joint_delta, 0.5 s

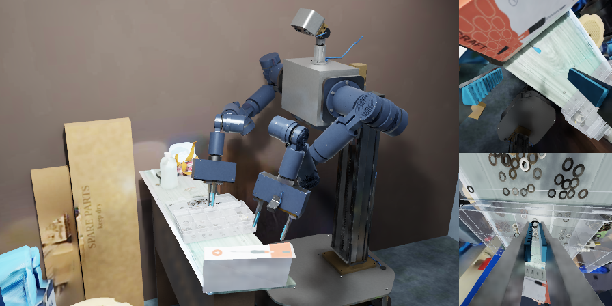R joints 156 -119 17 42 51 -70 -21, 463 67 70, 22 32 -92, -98 6 -21, 9. L joints -117 -120 84 -127 39 128 -13, 390 426 132, 30 -1 -95, 62 -75 20, 92. Camera 952 1616 860, -32 -88 -34, -94 34 0

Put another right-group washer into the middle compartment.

R495451484375527564444497 L504497503498502499500500
